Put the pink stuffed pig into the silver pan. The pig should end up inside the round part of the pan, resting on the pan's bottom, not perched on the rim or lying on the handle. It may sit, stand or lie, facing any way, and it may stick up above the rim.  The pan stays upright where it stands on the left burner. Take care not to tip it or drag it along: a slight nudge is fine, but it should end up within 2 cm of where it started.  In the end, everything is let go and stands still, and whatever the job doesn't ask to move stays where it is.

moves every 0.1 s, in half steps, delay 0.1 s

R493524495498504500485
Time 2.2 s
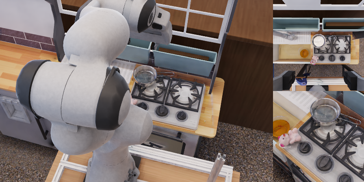C555 R505727457499600501596501473079e472641347

R485550488496508500486
R480572485496510500500
R481572488496510500506
R483560490498508502500
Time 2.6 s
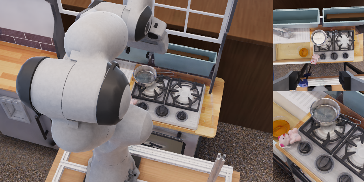C555 R502738454499600498595500467063e472640349

R483560492498508502500
R483564490498510500500
R483564488496508500500
R483564490496508500500
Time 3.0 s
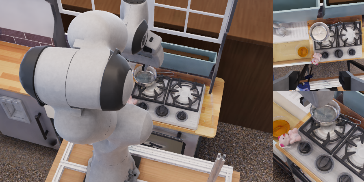C555 R499750451499600495592499462063e473638355

R483564490496510500500
R483564490498508500500
R485566490498508500500
R487566490498508500500
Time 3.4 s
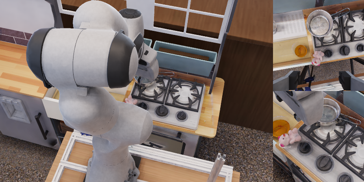C555 R496765448498600492589498455063e476635368

R487566490496508500500
R491556493496508501500
R495542495498508502500
R496532498498506500500
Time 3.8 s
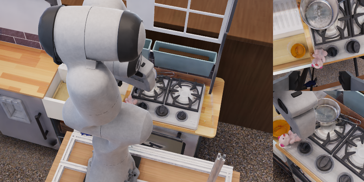C555 R493776446498599489587497451063e479635381

R496528498498504500500
R498520498
R502516500500504500500
R502514500
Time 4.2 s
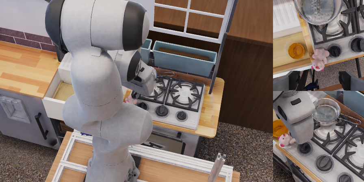C555 R493781445497599488586496449063e481635388

R500516500498502500500
R500516500498502500500
R500516500
R500514500500504498500
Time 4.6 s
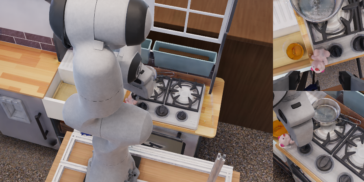C555 R493783445497599487585496447063e482636393

R500508500
hold
hold
hold
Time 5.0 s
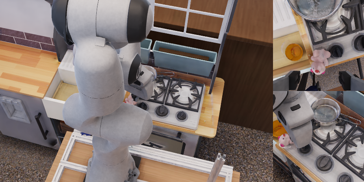C555 R493785444497599487584495446063e483636396

R500516496
R501530490500498500500
R499542488
R501536494
R502528498
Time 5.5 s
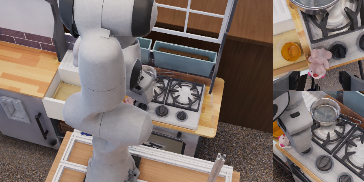C555 R493790443497599487584495446063e486638402

R502520498
R500516498
R498514500
R498516500
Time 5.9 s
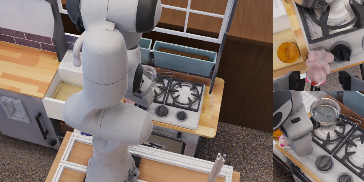C555 R493794442497599487584495446063e489641409

R500518498
R500516498
R500512500
R500506500500498500495
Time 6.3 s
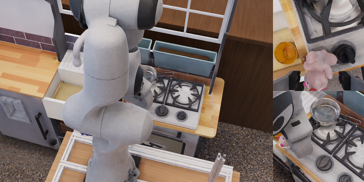C555 R493797442497599487584495446063e489642413

R502504500500498500495
R502502500500500500494
R502502500500500500494
R500502502500500500494
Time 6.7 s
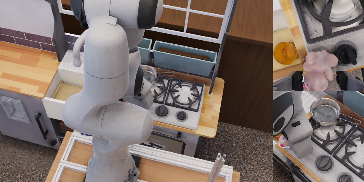C555 R493798442497599487585495447053e490643414

R500502500500500500494
R500500500500500500494
R500500500500500500494
R500500500500500500494
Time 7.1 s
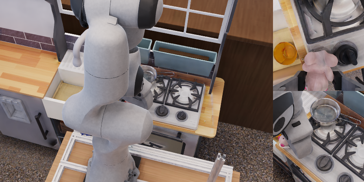C555 R493798442497599487585495447040e490643414

R500500500500500500495
R500500500500500500495
R500500500500500500507
hold
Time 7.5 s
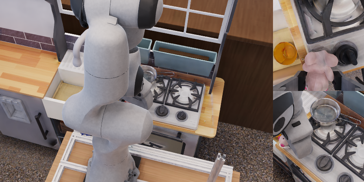C555 R493798442497599487585495447039e490643414

hold
hold
R503480506
R504460513
R516440530504496500500
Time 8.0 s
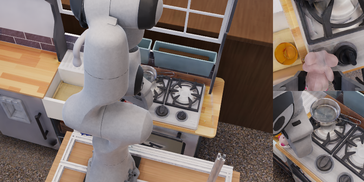C555 R493796443497599487585496447039e489642411

R523436541508492501500
R530454552510492501500
R531468556508492501500
R528480550506494501500
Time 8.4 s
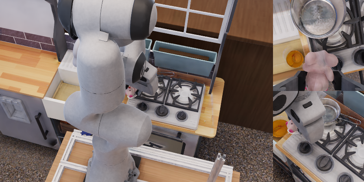C555 R498785452498600494587499451039e486637399

R532486550506494501500
R530490550506492499500
R530494548506494499500
R517498526
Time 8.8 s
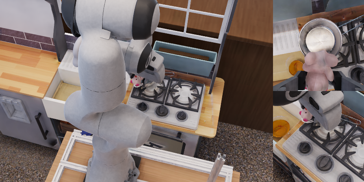C555 R504782463498600499590501456039e487638401

R514500520504496499500
R512502520504494499500
R517502526504494499500
R514504520502496498500
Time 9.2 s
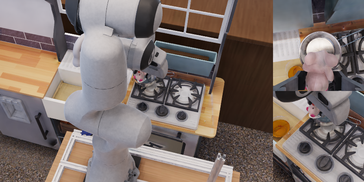C555 R507781468499600502591502459039e489639403

R510502515504498499500
R509502511504498499500
R508502513
R510504513502496498500
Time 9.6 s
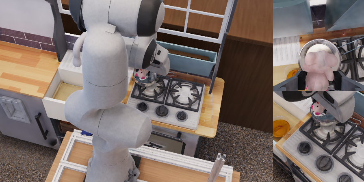C555 R509782471500600505592502461039e490640406

R508504513
R505504507
hold
hold
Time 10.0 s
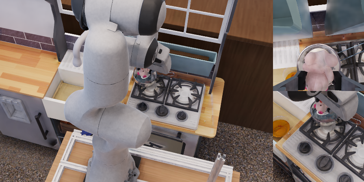C555 R510782473500600506593502462039e491641407

hold
hold
R500512500502498500500
R500522500
R502524500
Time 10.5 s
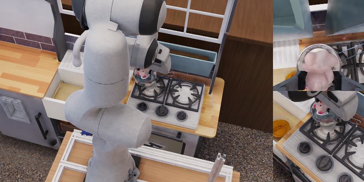C555 R510784473500600506593502463039e492641408

R502518500
R502512502
R500514500
R500516500
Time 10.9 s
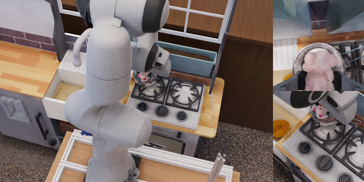C555 R510787473500600506593502463039e494643412

R502512502
R500510502
R500506502
hold
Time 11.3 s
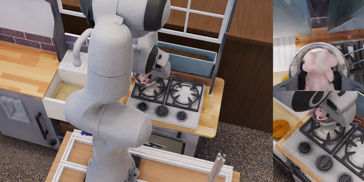C555 R510790473500600506593502463039e494644415

hold
hold
R502500500500500498514
R502500500500500498511
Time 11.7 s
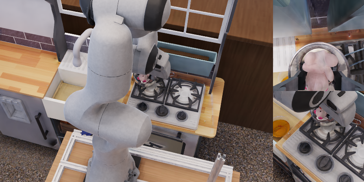C555 R510790473500600506593502463041e495645415

R500500500500500500508
hold
hold
hold
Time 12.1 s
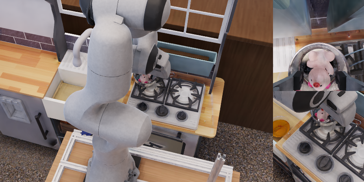C555 R510790473501600506593502463051e494644415

R498486498
R498472498
R499448494
R497436488
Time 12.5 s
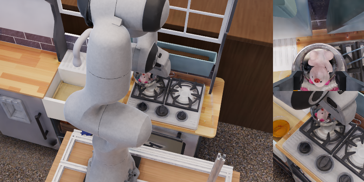C555 R510786473501600506593502463051e493643411

R495426477496500500527
R492424469492500501527
R490434467492500501517
R491448471492500503500
